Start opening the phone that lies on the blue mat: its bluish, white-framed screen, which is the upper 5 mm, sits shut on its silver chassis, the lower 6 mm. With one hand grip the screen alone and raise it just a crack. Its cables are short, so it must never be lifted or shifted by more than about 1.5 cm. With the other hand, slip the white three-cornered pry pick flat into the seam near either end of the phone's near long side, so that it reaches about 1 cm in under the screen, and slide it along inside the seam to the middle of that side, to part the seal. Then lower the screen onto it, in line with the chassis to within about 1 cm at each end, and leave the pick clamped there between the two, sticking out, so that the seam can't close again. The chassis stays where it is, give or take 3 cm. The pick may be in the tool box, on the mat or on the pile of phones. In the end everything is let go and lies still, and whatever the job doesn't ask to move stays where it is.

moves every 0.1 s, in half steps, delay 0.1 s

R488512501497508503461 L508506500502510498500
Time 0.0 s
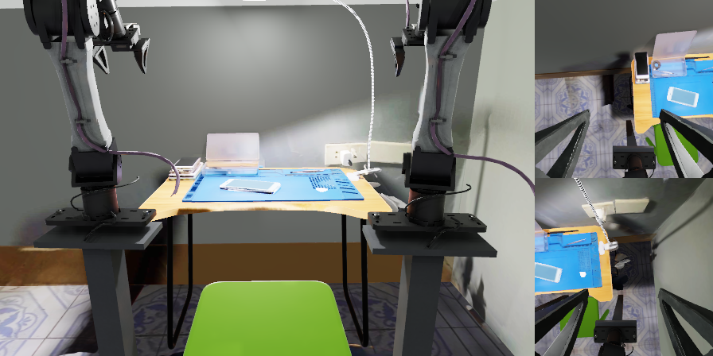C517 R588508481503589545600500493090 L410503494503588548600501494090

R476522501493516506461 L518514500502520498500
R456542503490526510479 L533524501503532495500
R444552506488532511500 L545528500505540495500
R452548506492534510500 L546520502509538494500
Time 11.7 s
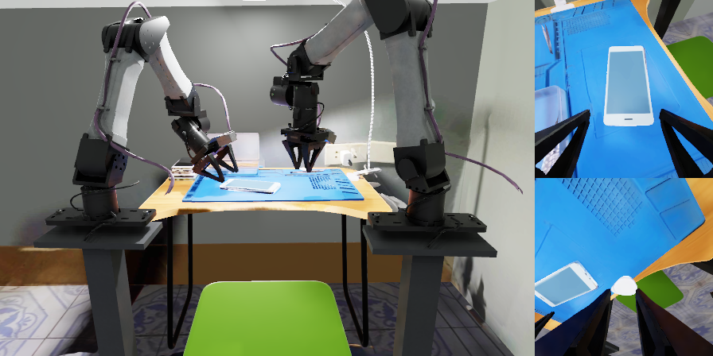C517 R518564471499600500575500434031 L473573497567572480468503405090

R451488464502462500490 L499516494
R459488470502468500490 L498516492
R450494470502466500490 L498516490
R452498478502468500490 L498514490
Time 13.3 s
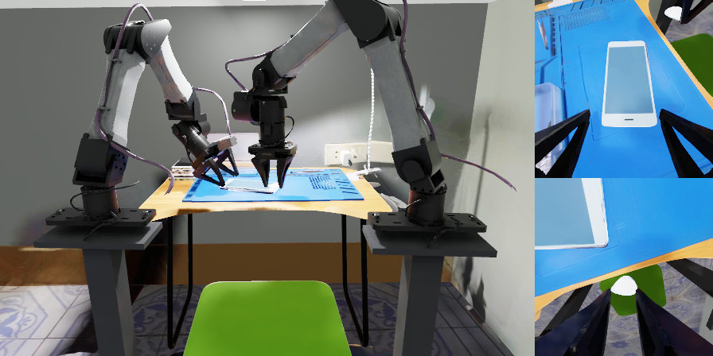C517 R502571462503600497595497468031 L472576497567572480468503405090

R479492515505496505490 L501506496
R481490514505496505490
R484488512505496505490
R484488512505496505490
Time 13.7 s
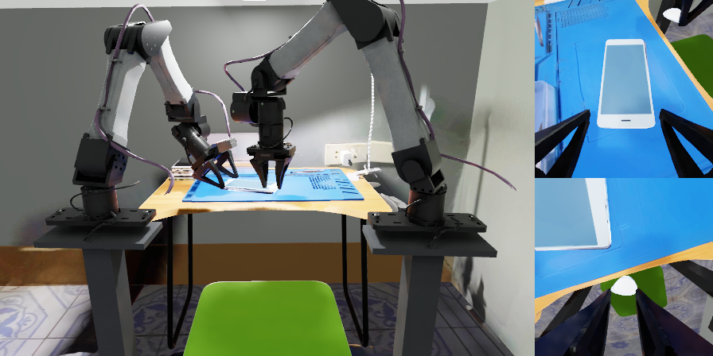C517 R501572463502600497595497468031 L473576496567572479469502405090

R484488512505496505490
R486488511505496505490
R486488509505496505490
R486488509505498505490
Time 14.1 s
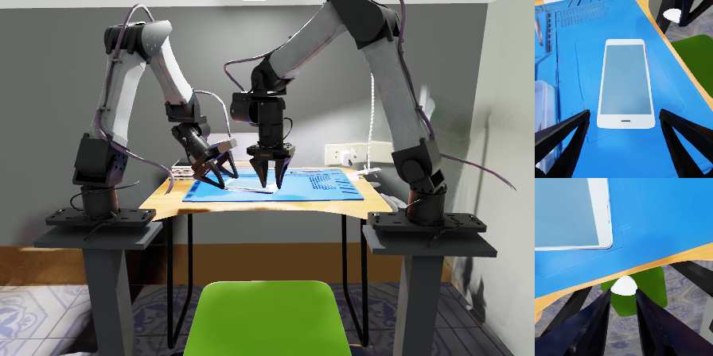C517 R501572463502600498595498468031 L473576496567572479469501405090

R488488509505498503490
R488488509503498503490
R488488509
R488488509
R488486509
R488488509
R491488506
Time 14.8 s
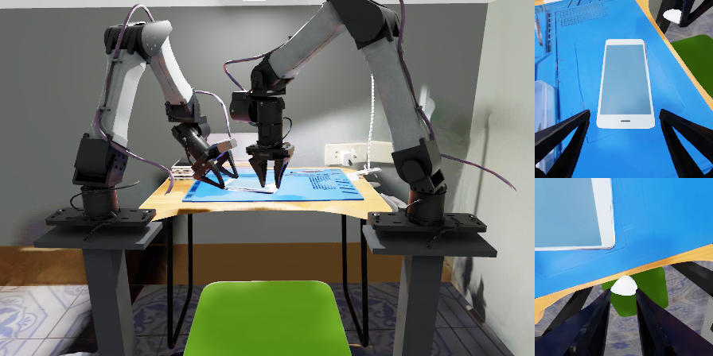C517 R500571464501600498595499468031 L473576496567572479469501405090

R495492505
R495492505
R495492503
R495492503
R495492505
R495492505
R495492503
R495492503
R495492505
R495492505
R490498508 L500498502500500500468
R486504513 L500498500500500500468
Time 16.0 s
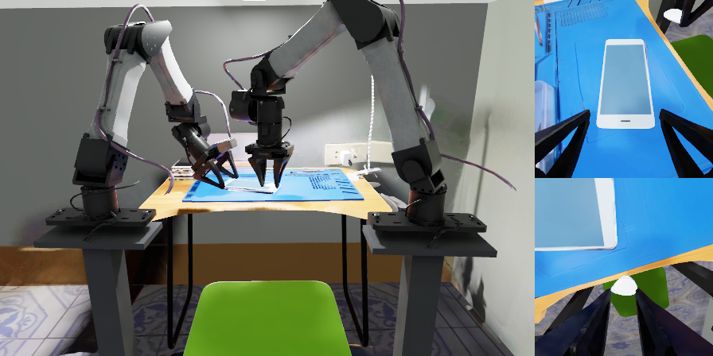C517 R500571464501600498595499468031 L473576496567572479469501405075

R480512521502496502490 L500498502500500500483
R475516526 L500500500500500500488
R476508524505496503490 L500498502500500500487
R477506525505498505490 L501494504502500500487
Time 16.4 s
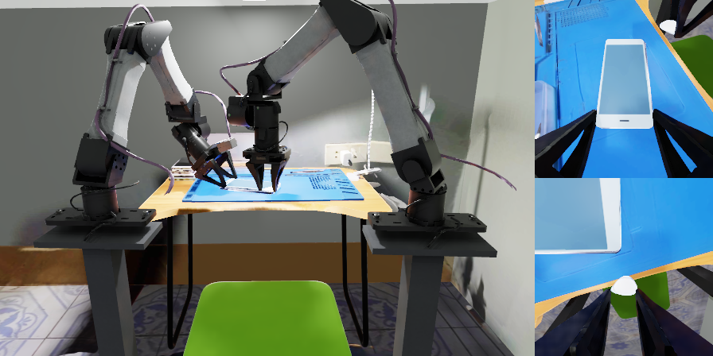C517 R498575465502600497595497469031 L473576496567572479469501405072

R481504525505498505490 L501488506
R481504525505498505490 L501486506504500499490
R483504524 L502482508
R483504524 L502478508506500499490
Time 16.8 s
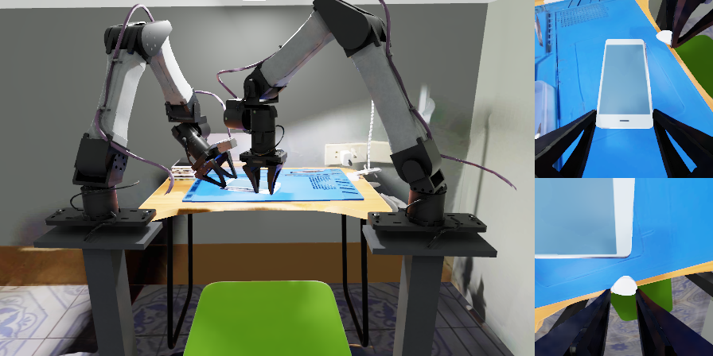C517 R496577466502600498595498470031 L473576496567572479469501405072

R484500522 L502478508508500498490
R486500521 L502478508508500498490
R488498519 L502478508508500498490
R488498519 L502478508508500498490
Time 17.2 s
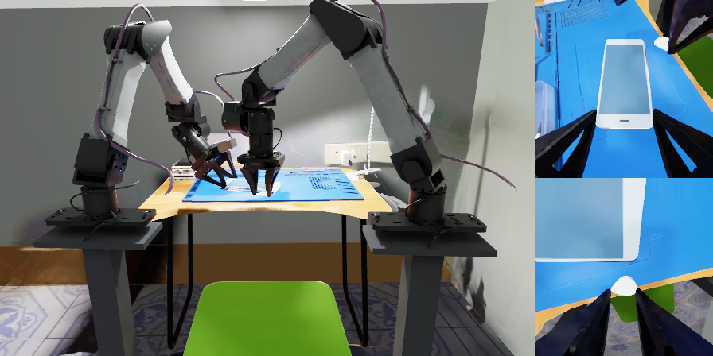C517 R495578467501600498595498470031 L473576496567572479469502405072

R490496519 L502480508506500499490
R491494516 L502484508
R493494516 L501492506
R493494514 L501492506
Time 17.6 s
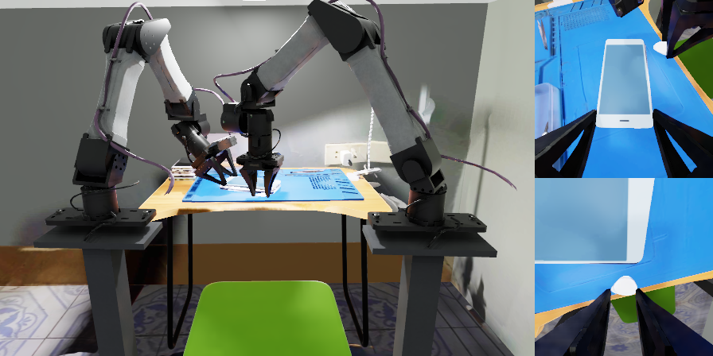C517 R494579468501600498596499470031 L473575496567572480469503405072

R493494514 L501492506
R493494514 L501492506
R493494516 L501492506
R493494516 L501492506
R493492516 L501492506
R495492513 L499492506
R495492513 L501492504
R495492513 L501494504
R495492513 L501496504
R495492513
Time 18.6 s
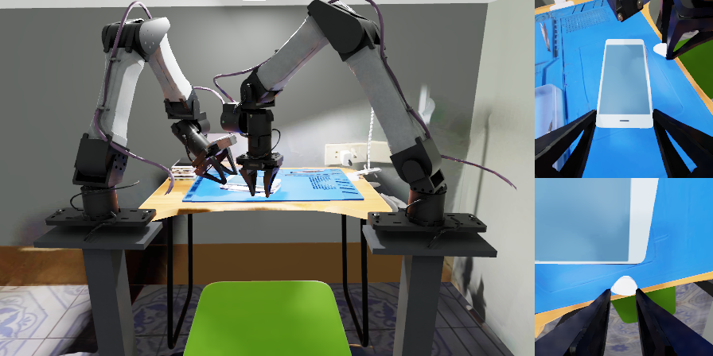C517 R494579468501600498596499471031 L473574496567572481469504405072

R495492513
R495494513
R494494511
R496496509
R497498507
R499498506
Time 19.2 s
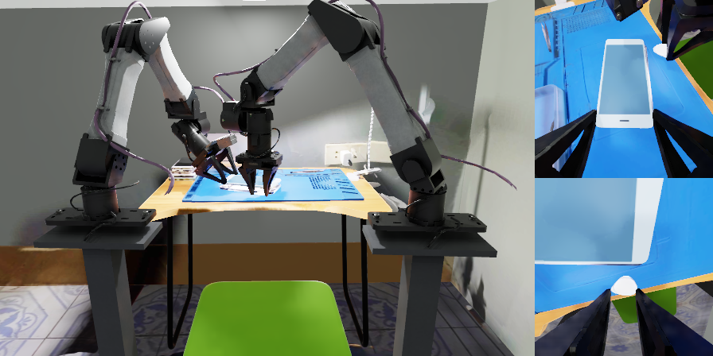C517 R493578469500600499596500471031 L473574497567572481469505405072

R499498506
R499498506
R499498506
R499498506
R499498506
R499498504
R499498504
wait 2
R501498506
R504498509
R509498512
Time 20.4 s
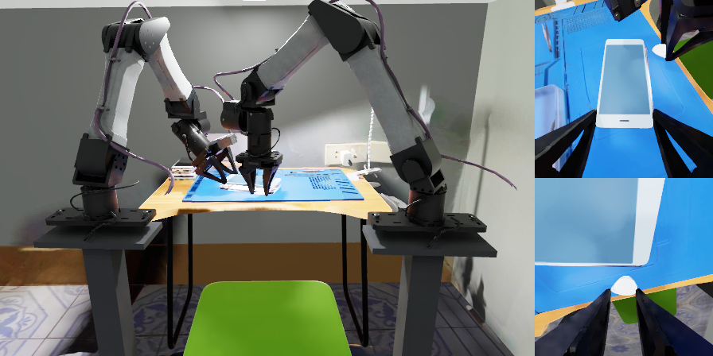C517 R493578470500600499596500471031 L473574497567572481469504405072

R511500514
R511500514
R511500514
R511500514
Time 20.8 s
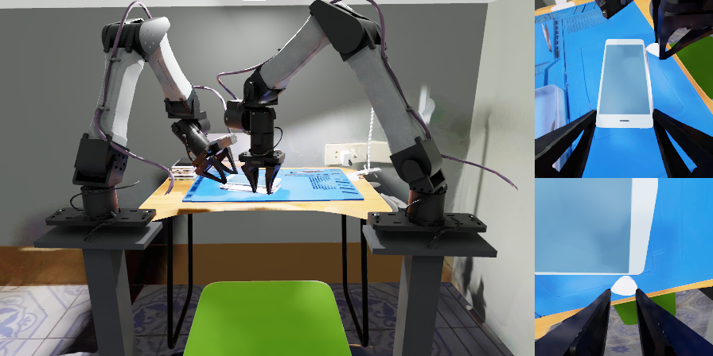C517 R495578472500600500595500470031 L473574497567572481469504405072

R511500512
R511500512
R508500510
R506500507
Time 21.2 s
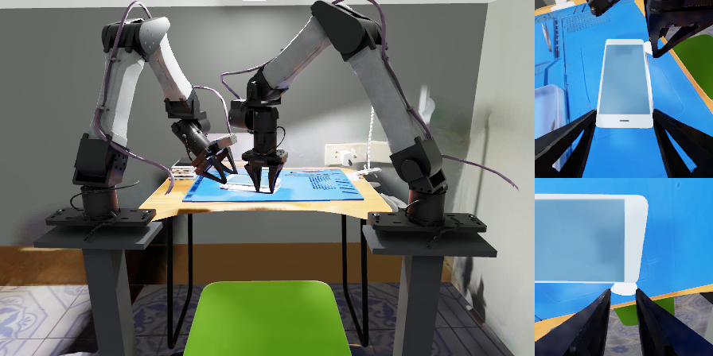C517 R497578474500600500595500470031 L473574497567572481469504405072

R503500505
R498498502
R495498503
R492500502
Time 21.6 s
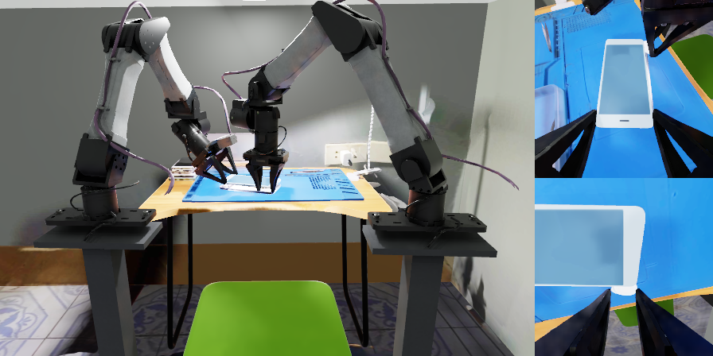C517 R497578475499600500596501470031 L473574497567572481469504405072

R494502501
hold
R503500497
R505500495
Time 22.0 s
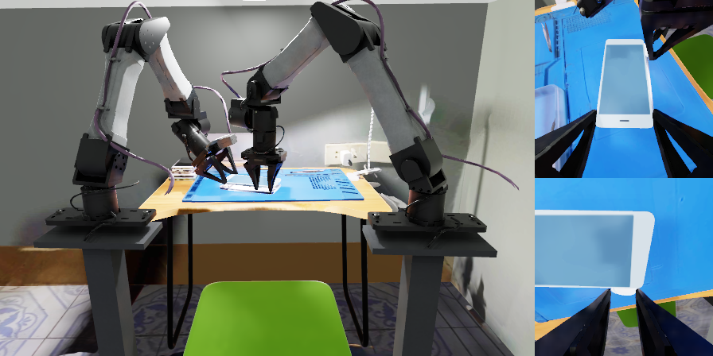C517 R496578476499600501596502470031 L473574497567572481469504405072

R505500495
R505500495
R505500495
R505502495
R505500497
R505502497
R503502497
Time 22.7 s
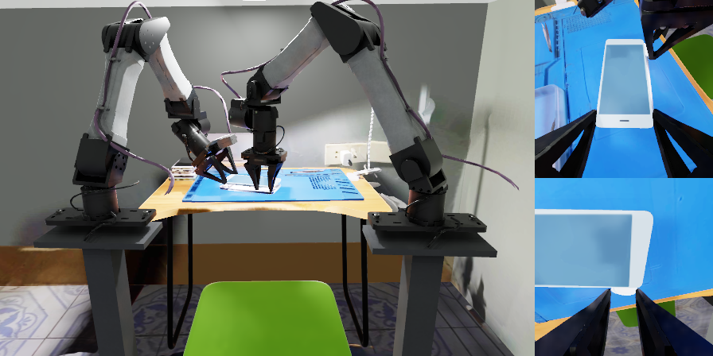C517 R496578476499600500596501470031 L473574497567572481469504405072

R503500497
R503500497
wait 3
R494502493
R488504490498498498490
R480504492
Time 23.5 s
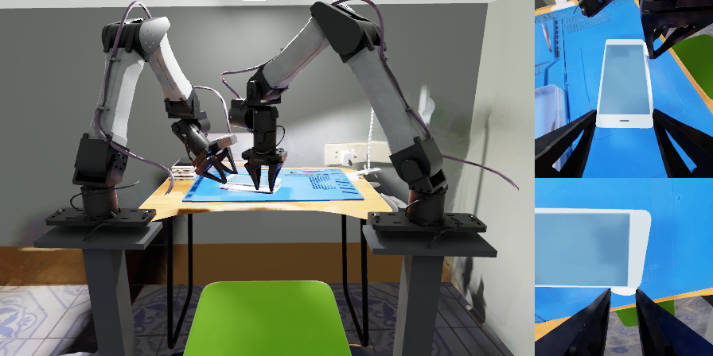C517 R496578476500600500596500470031 L473574497567572481469504405072

R474502491
R472502492
R474500493
R477502497
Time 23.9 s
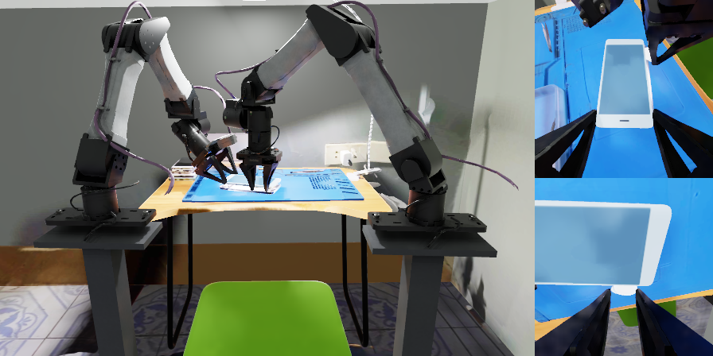C517 R492578476500600500596500472031 L473574497567572481469504405072

R479502496
R479502496
R476502495
R476502495
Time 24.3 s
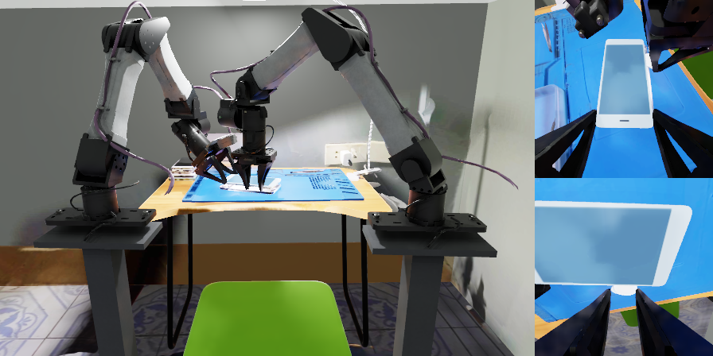C517 R489578478500600500596500472031 L473574497567572481469504405072

R476504495
R478504494
R478504494
R484502491
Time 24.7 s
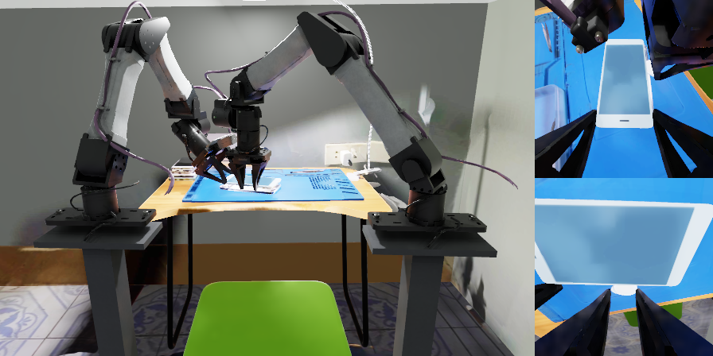C517 R486578478500600500596500472031 L473574497567572481469504405072

R484502493
R484502493
R482504494
R484504493
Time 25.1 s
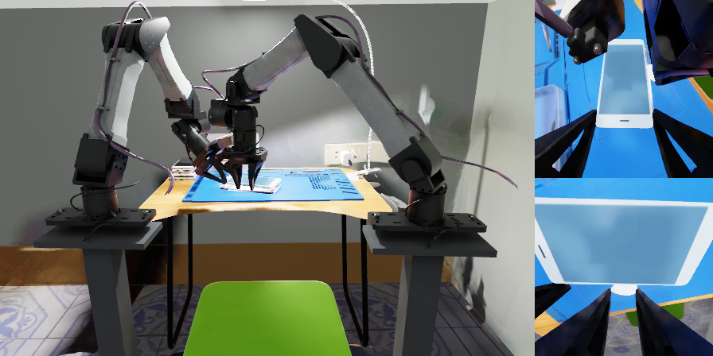C517 R483578479500600500596500472031 L473574497567572481469504405072

R490504494
R498504498
R500504498
R499504496
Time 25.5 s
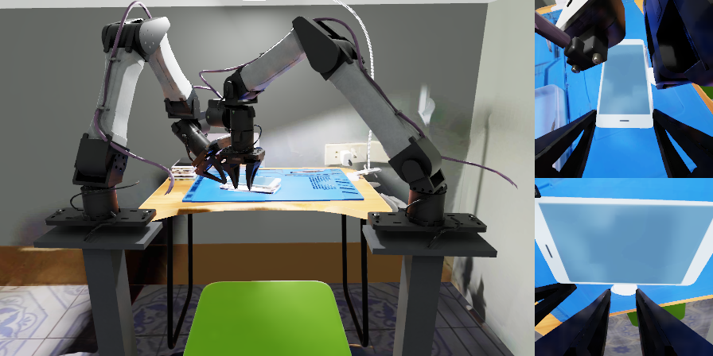C517 R482578479500600500596500472031 L473574497567572481469504405072

R499504496
R499504496
R499504496
R499504496
R499504496
R499504496
R497504497
R497502497
R498502498
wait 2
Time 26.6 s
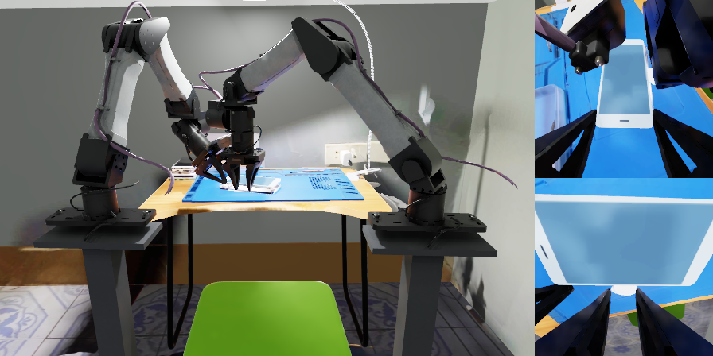C517 R483578479500600499596499471031 L473574497567572481469504405072

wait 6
R499504496 L498506498498500500490
R501508496500502498490 L497512497496500501490
R501508496 L497512497
R501506496 L497516495
R502504498 L497518495494500501490
L497518495494500501490
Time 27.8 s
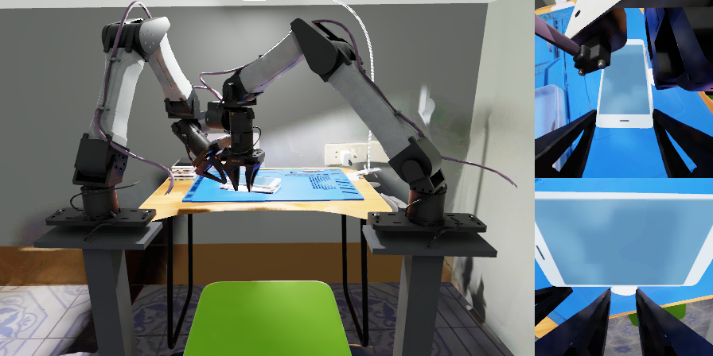C517 R483579479501600499595499470031 L473574497567572481469504405072

L497518495494500501490
L497518495494500501490
L497518495494500501490
L499516494
L499510496
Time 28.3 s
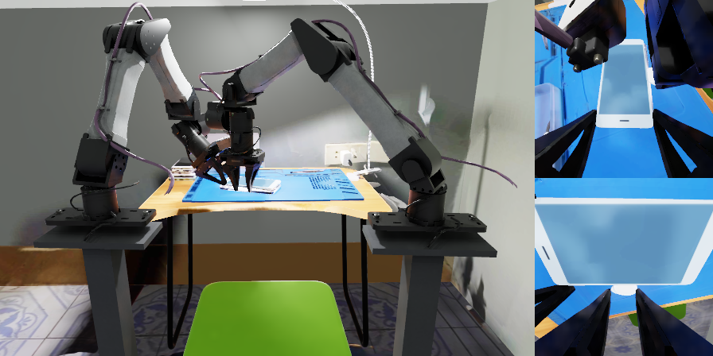C517 R483579479501600499595499470031 L473575496567572480469502405072

L500504498
L500504498
L500504498
L498504498
L498504498
L500504498
L500504498
L500504498
L500504498
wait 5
L500500500
hold
hold
hold
L500500500500500500519
L500500500500500500519
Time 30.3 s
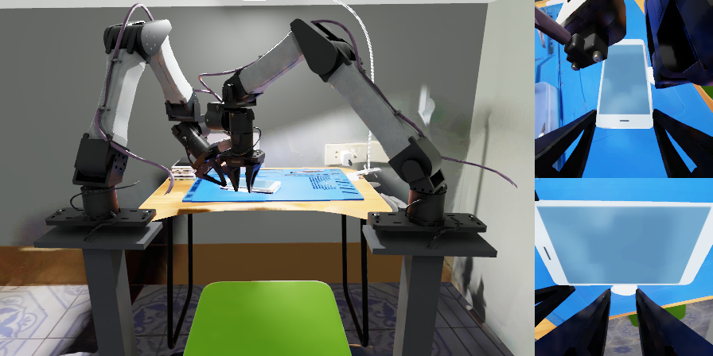C517 R483579479501600499595499470031 L473576496567572480469502405075

L500500500500500500514
hold
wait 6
R500500500500500500524 L501488504504500499500
R500500500500500500524 L502478508508500498500
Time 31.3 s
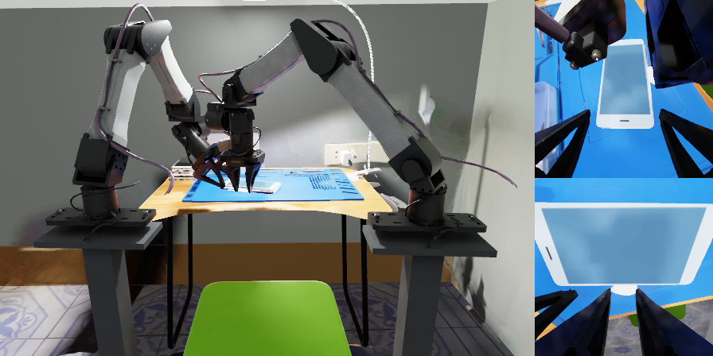C517 R483579479501600499595499470033 L473576496567572480469502405089

R500500500500500500522 L504472509510500498500
R497496503 L504464511511500496500
R496492489 L503448516517500494500
R494486475 L506434519521500493500
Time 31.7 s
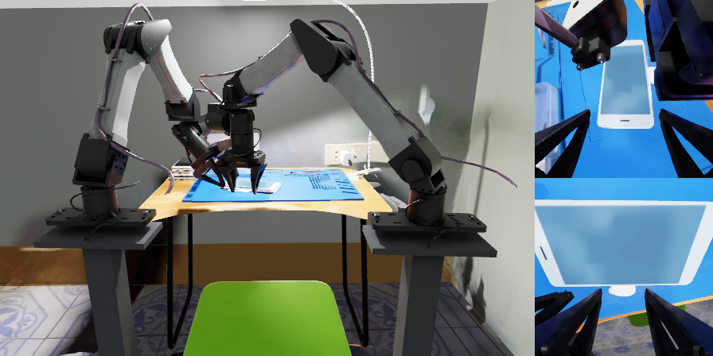C517 R483580478502600499595498470054 L473574497567572481469503405089

R499474449 L506432519521500493500
R504458432503500505500 L505440515519500494500
R503458446503502505500 L503456512513500495500
R511448459504504507500 L502466508511500496500
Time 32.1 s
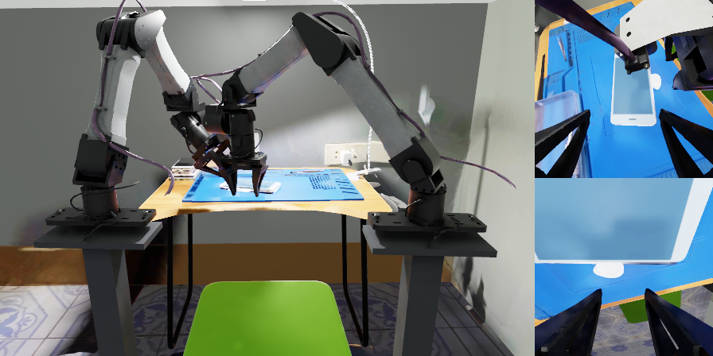C517 R485577467504600498596496473054 L474568499569571486469511406089

R520446469503506505500 L504468507510500498500
R530452469 L503468505510500498500
R527450472 L503470505510500498500
R524452476 L501472506510500498500
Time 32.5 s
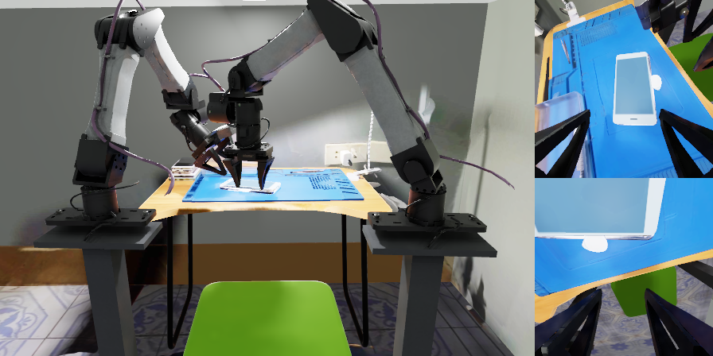C517 R488570463501600500596499471054 L474567499569571487469513406089

R526458478 L501476506508500498500
R522466481 L501478506508500498500
R520472481 L501478506508500498500
R519476484 L501478506508500498500
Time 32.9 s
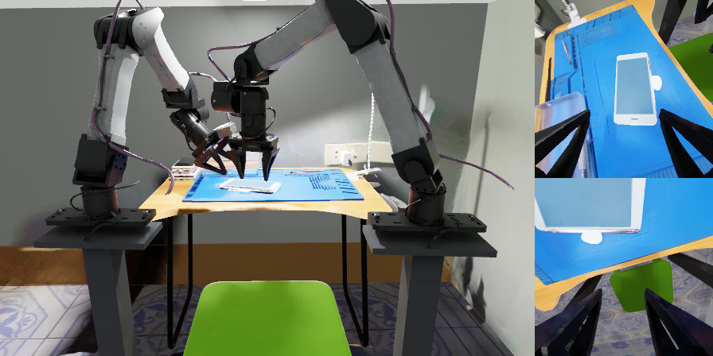C517 R491565461500600500596500470054 L474566499569571487469513406089

R517478486 L501478506508500498500
R515476486 L501478506508500498500
R514478487 L501480504506500499500
R514478487 L500488502
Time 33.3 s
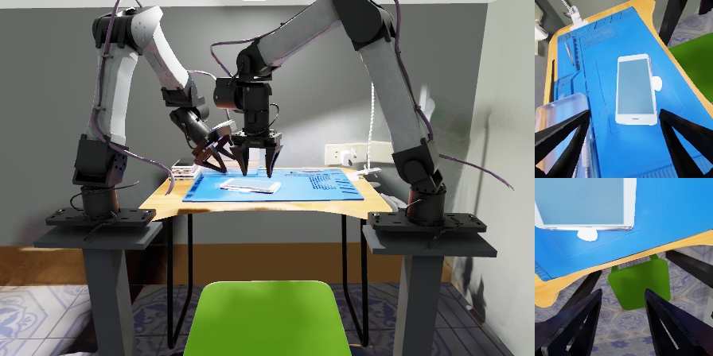C517 R493563459501600500596499470054 L474564500570571489469516406089

R514478487 L500496500
R512484489
R509486492
R507490494
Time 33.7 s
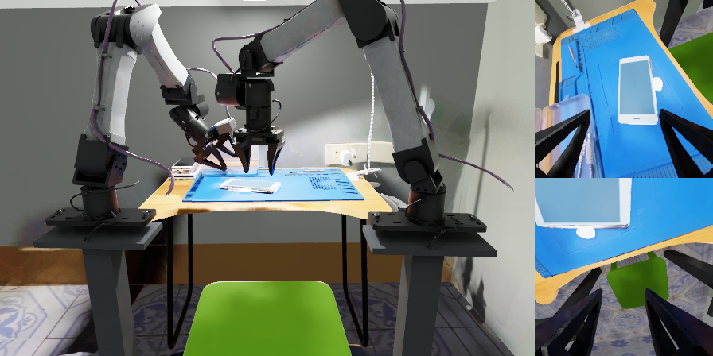C517 R494562459501600500596499470054 L474564500570571489469516406089

R505492495
R505492495
R505492495
R505492495
R505492495
R505492495
R503492495
R503492497
R503492497
R503492497
R502492498
R502492498
R502492498
R502492498
R502492498
R502494498
R502494498
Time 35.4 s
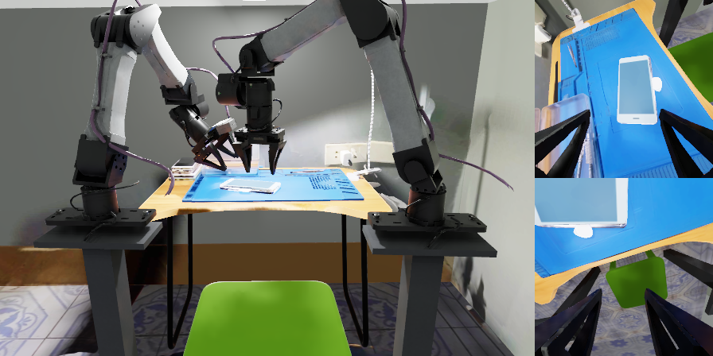C517 R495561458501600499595498470054 L474564500570571489469516406089

R500496500
hold
hold
hold
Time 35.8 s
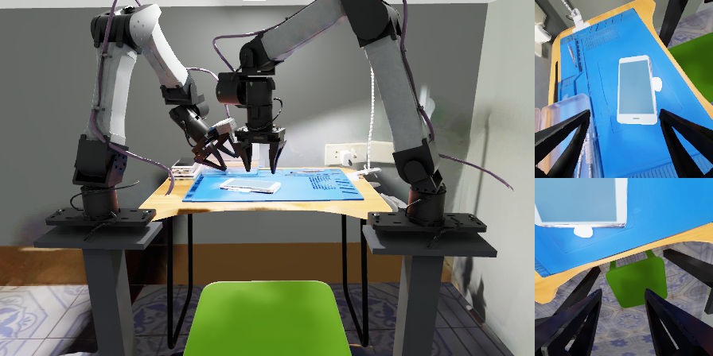C517 R495561458501600499595498470054 L474564500570571489469516406089

hold
hold
hold
hold
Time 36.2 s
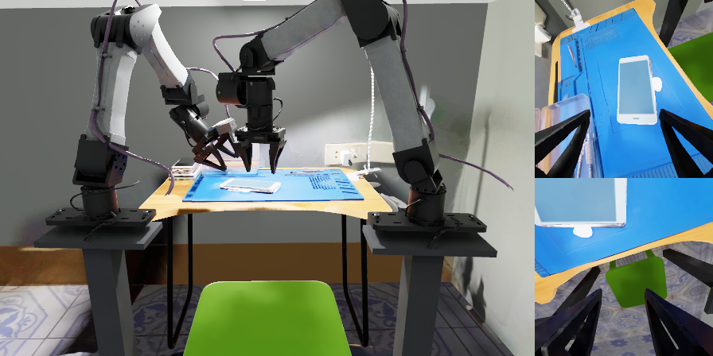C517 R495561458502600499595498470054 L474564500570571489469516406089

hold
hold
hold
hold
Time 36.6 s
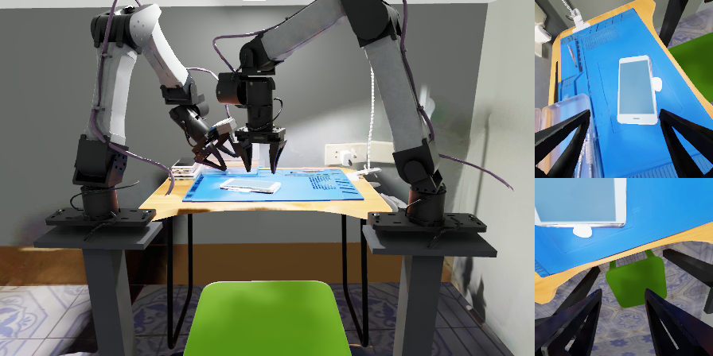C517 R495561458502600499595498470054 L474564500570571489469516406089

hold
hold
hold
hold
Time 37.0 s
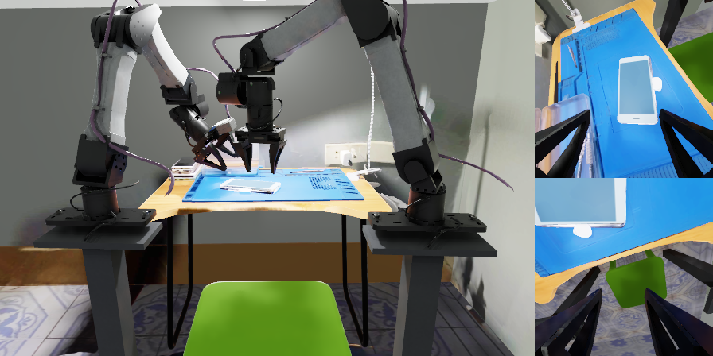C517 R495561458502600499595498470054 L474564500570571489469516406089

done
